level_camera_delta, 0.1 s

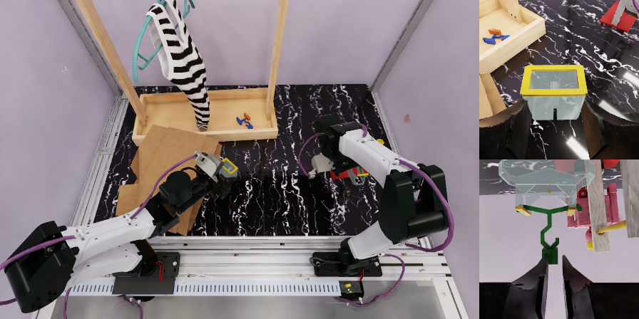R 391 706 407, 63 76 15, -12 -9 99, 16. L -49 695 364, 70 16 69, 70 0 -71, 54. Camera 853, -1 86 51, 100 2 0

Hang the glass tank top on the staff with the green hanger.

R503495517505499491484 L500500500500500500460
